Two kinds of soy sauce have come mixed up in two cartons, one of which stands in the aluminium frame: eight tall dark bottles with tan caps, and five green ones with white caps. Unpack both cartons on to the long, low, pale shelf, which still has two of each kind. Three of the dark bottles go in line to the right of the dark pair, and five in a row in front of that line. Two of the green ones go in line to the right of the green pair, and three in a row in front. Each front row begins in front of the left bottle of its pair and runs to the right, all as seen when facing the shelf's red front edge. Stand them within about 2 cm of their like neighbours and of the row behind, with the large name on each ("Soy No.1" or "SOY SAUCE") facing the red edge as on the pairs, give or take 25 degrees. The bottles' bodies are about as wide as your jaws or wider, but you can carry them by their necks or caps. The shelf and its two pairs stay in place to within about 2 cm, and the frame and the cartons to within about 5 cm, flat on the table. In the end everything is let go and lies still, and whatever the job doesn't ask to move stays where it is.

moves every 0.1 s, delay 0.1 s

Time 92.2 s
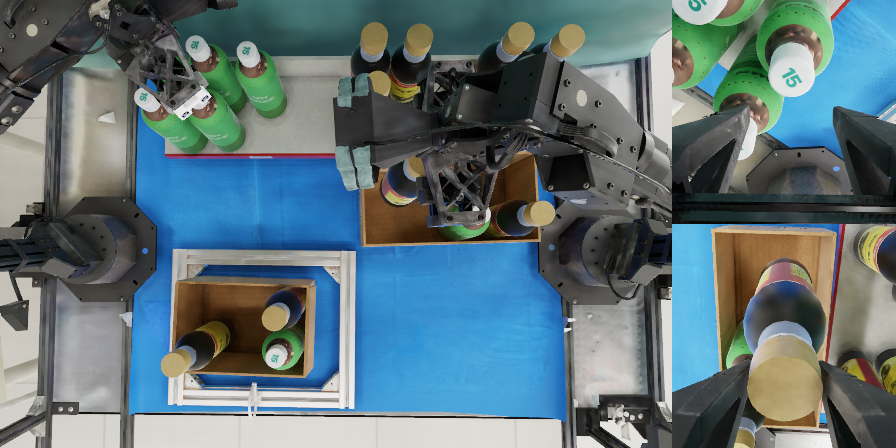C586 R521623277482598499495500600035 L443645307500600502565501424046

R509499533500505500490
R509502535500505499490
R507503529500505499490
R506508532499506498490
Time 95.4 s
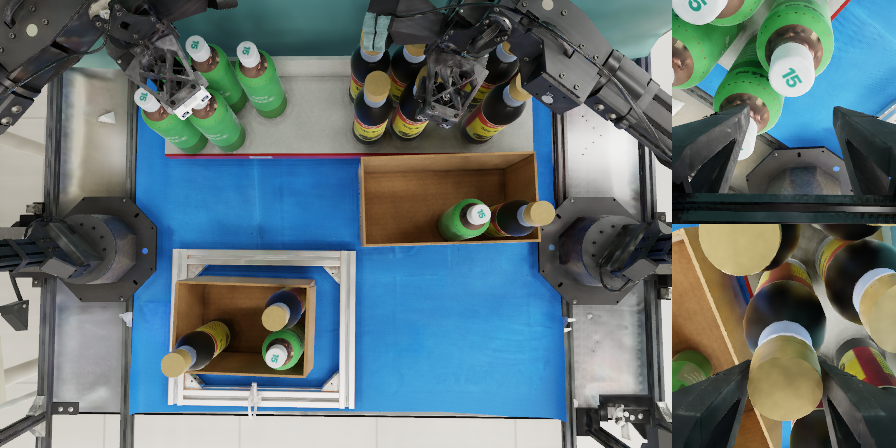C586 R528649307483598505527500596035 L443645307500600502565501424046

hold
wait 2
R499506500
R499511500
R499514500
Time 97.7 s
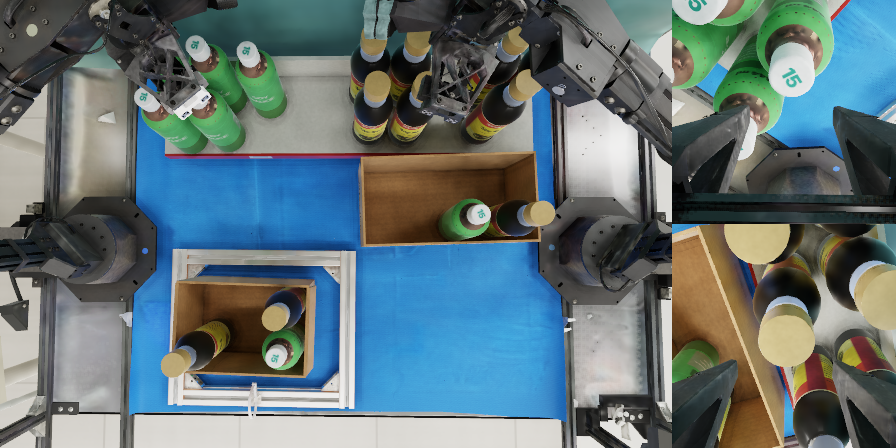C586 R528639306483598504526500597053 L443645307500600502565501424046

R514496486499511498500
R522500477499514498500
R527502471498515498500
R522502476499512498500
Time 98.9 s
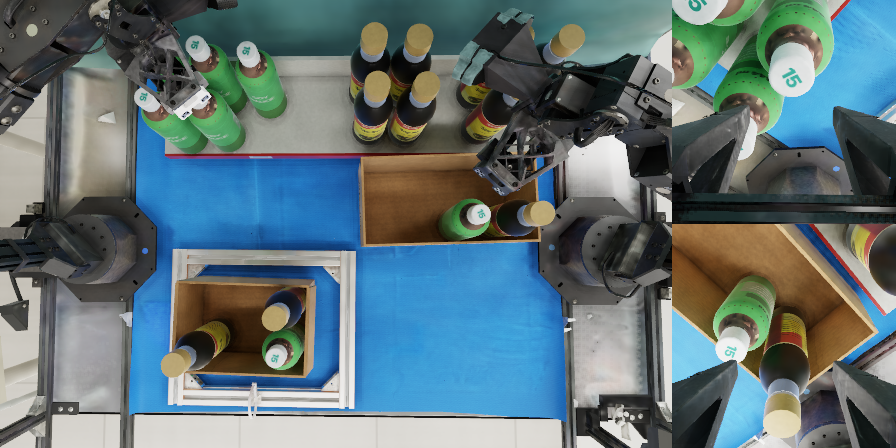C586 R551640282492600504568502573053 L443645307500600502565501424046

R525512477498512497500
R529513472497514497500
R529514471497514497500
R527515473497514496500
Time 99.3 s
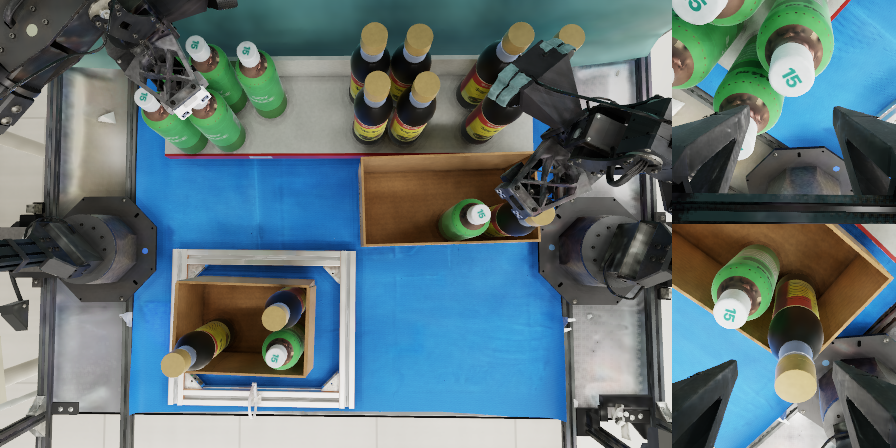C586 R562643272494600503580503559053 L443645307500600502565501424046

R523515477498512496500
R514512487498507497500
R511512491499505497500
R510513491499506496500
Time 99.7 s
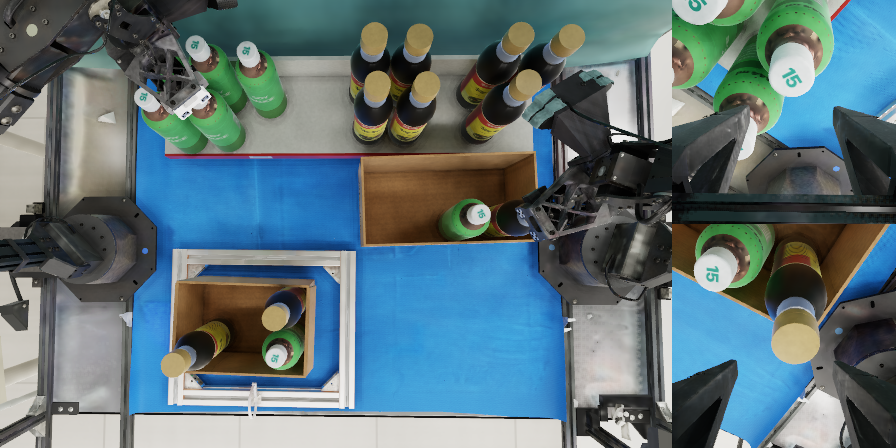C586 R568645266496600502586503550053 L443645307500600502565501424046

R510513490499506496500
R508513492499505497500
R506510496499503497500
R502511498499501497500
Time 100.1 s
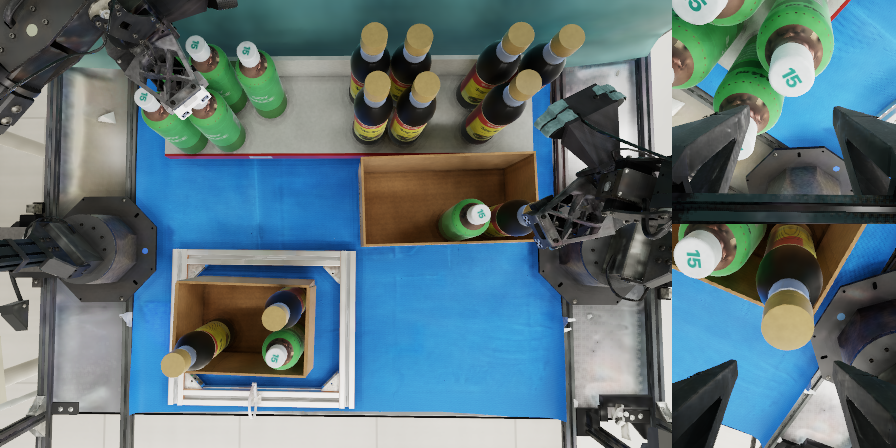C586 R571648263497600501590502544053 L443645307500600502565501424046

R500512500
R499513500
R499514501
R499514500
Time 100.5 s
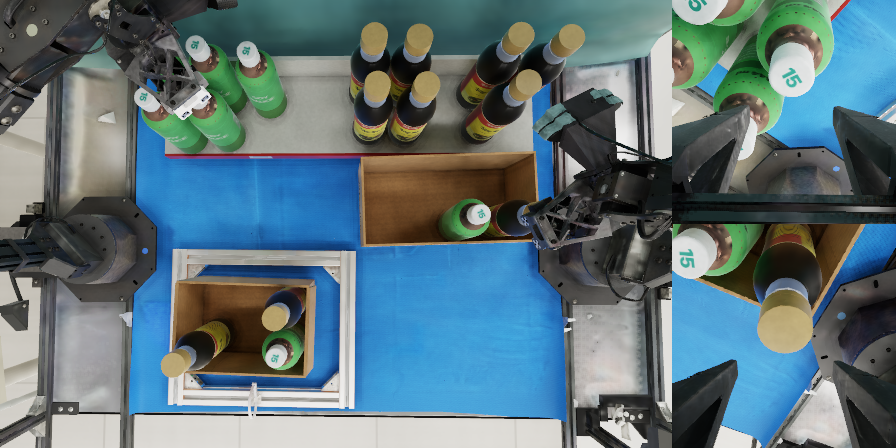C586 R571650262498600500590502544053 L443645307500600502565501424046

R499511500
R500507501
R500506501
R500505501
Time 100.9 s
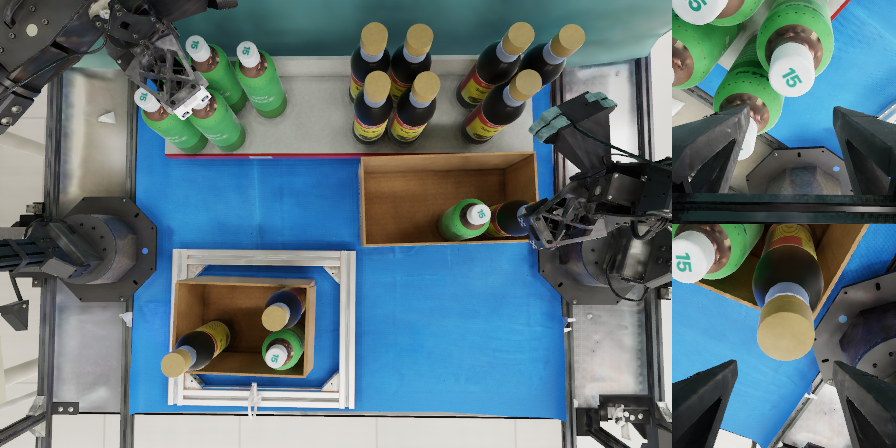C586 R571652262498600500590502544053 L443645307500600502565501424046

R500505501
R500505501
R500505501
R499503501
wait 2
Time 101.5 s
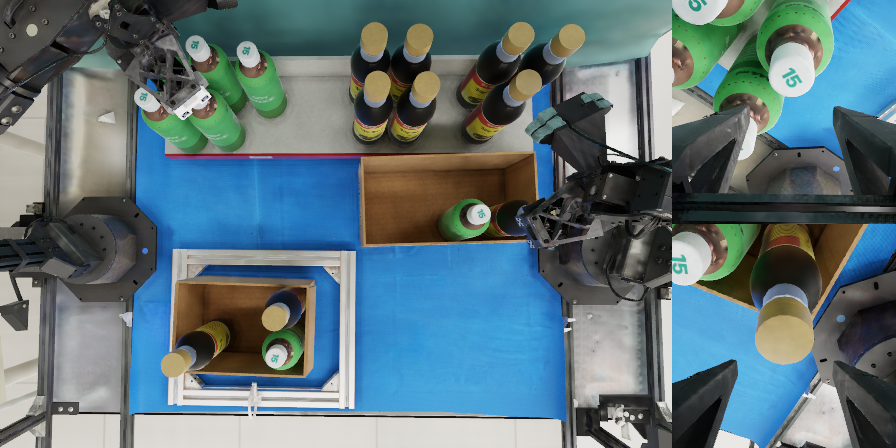C586 R571653263500600500590500544053 L443645307500600502565501424046

hold
hold
R500511500
R500521500
R499526500
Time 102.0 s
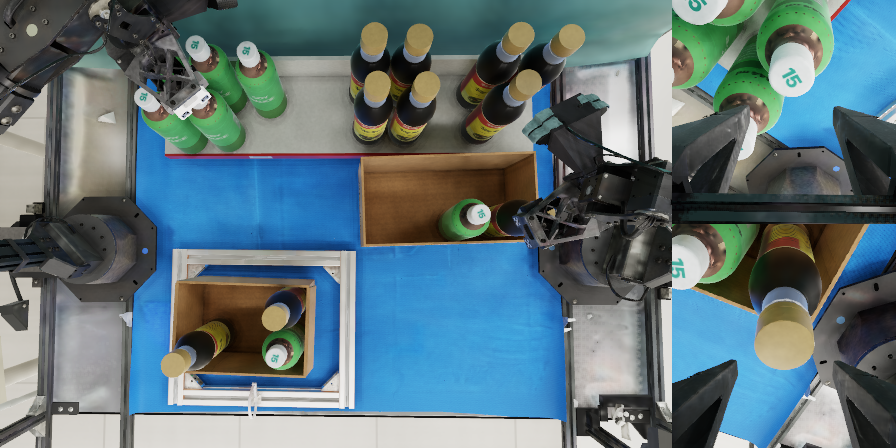C586 R571655263500600500590500544053 L443645307500600502565501424046

R500526500
R500520500
R500514499
R500507499500500500460
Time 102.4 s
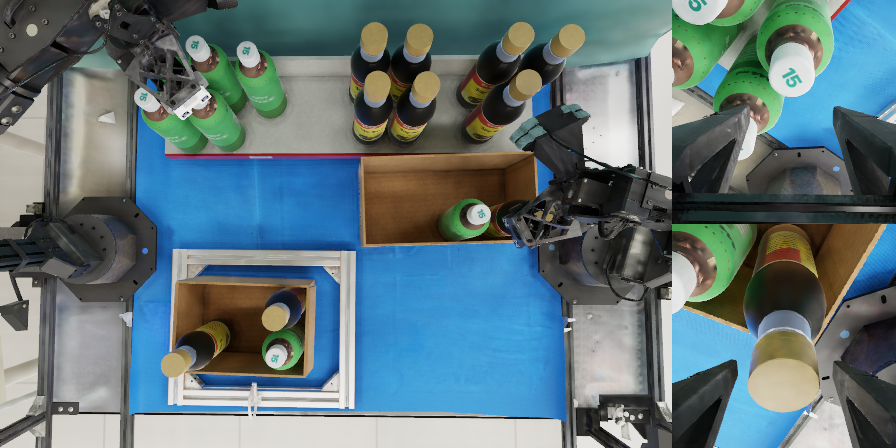C586 R571664263500600500590500544053 L443645307500600502565501424046

R500503499500500500460
R500501500500500500461
R500501500500500500466
R500501500500500500466
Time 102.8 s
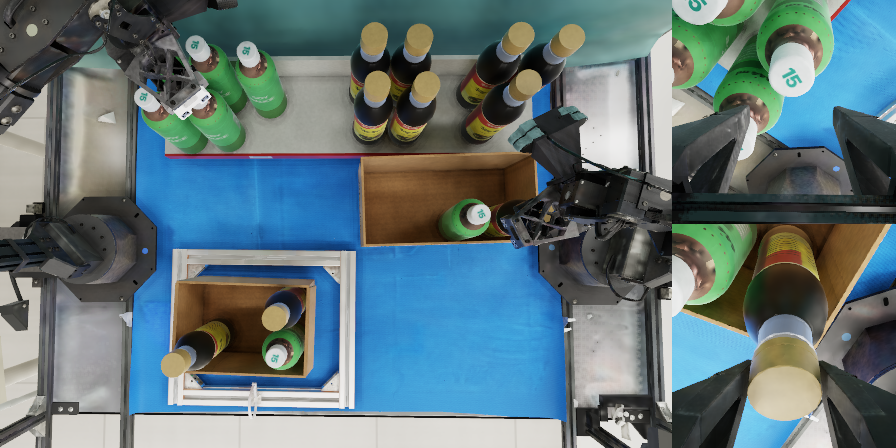C586 R571664263500600500590500544035 L443645307500600502565501424046

R500501500500500500466
R500497500
R501493499
R501479500
R500465500
R498449501
R498441501
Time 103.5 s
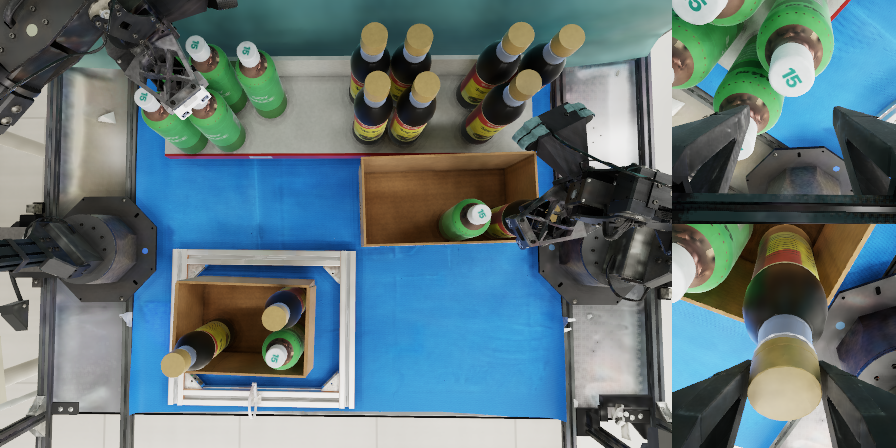C586 R572657262502600500590498544035 L443645307500600502565501424046

R498438501501500503490
R499437501501500503490
R500437501
R500437501
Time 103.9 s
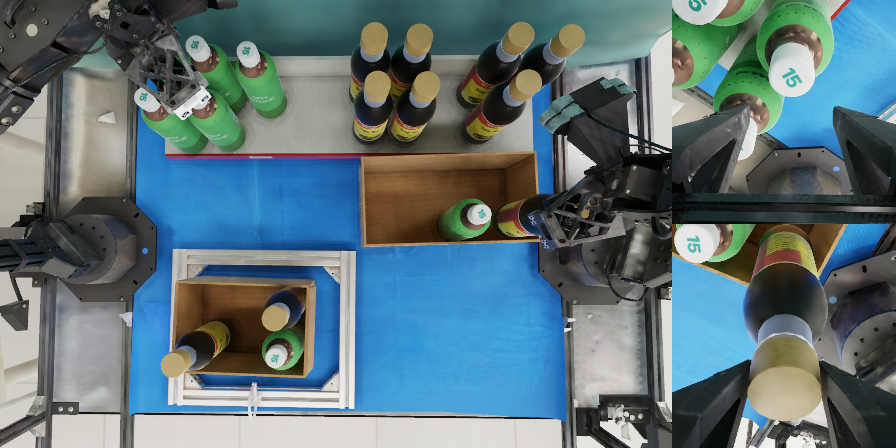C586 R571640262502600500590498544035 L443645307500600502565501424046

R500457501
R501477501
R501489501
R501492501
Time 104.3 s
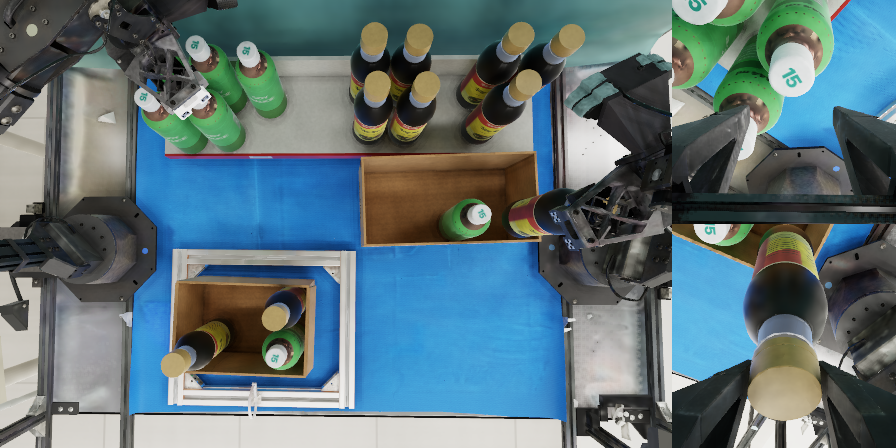C586 R571629262502600500590498544035 L443645307500600502565501424046

R500492501
R500492501
R500494501
R501497501
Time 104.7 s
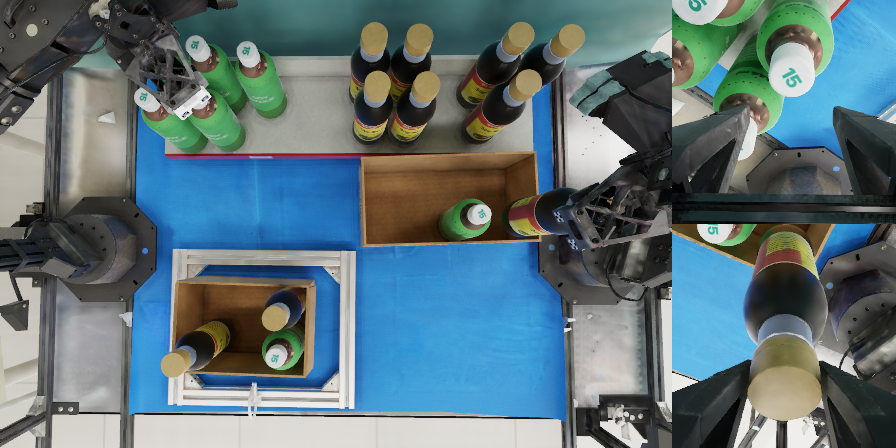C586 R571627262501600500590499544035 L443645307500600502565501424046

R501498501
hold
hold
hold
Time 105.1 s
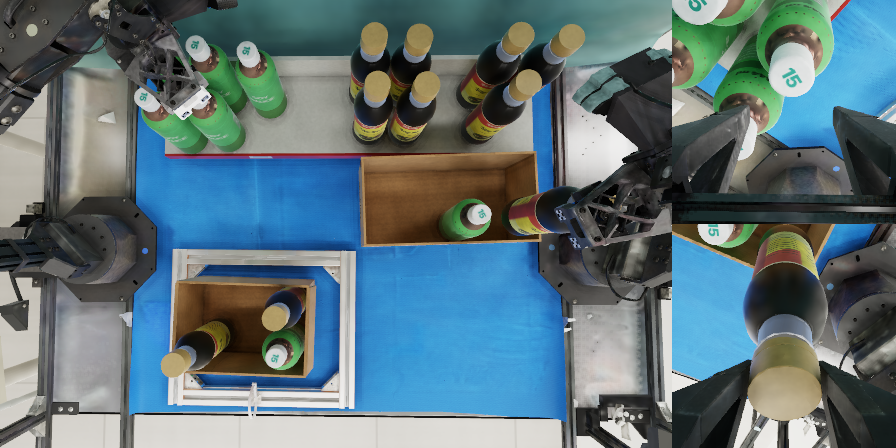C586 R571627262500600500590500544035 L443645307500600502565501424046

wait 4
R501498505 L503500491
R502497510500501500490 L506500482502500500500
R505496518 L511500469503500499500
R506496524500502499490 L514499460504502498500
R504498519 L510499469503502499500
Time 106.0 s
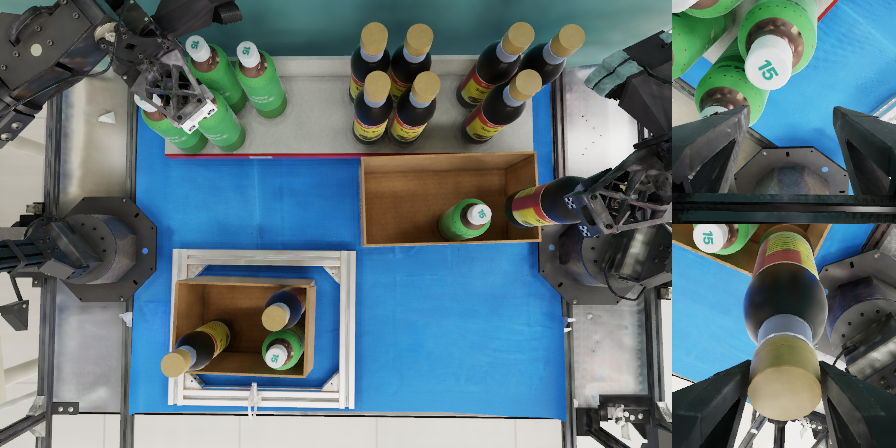C586 R573625268499600501590501544035 L445645299501600504567503426046

R504498519 L509500469502502499500
R504498522500501499490 L510500465502502499500
R505498525 L511500462502503498500
R506499526 L512501459502504498500
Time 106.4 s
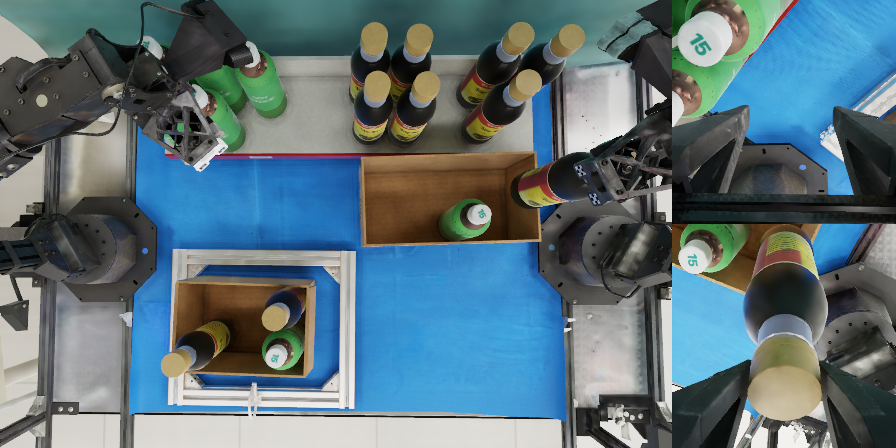C586 R575624275499600501591500542035 L449645288502600507566504425046

R506500527 L512501459503503497500
R506500528500502499490 L513501458503504497500
R503500519 L508501470502503498500
R503501519 L507502471501503498500
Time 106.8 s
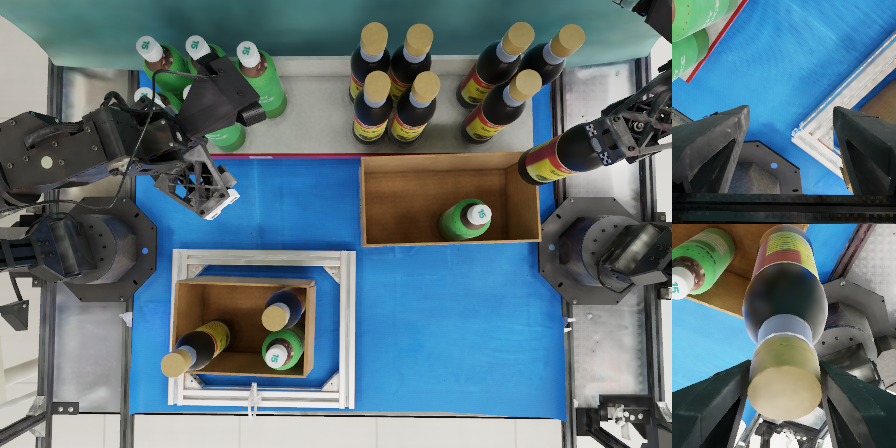C586 R577623283500600501591500541035 L453645277505599509564504423046

R503502521 L508502467502503498500
R505502526 L511502459502504497500
R503501520 L509502467501504498500
R502503518 L508502469501504498500
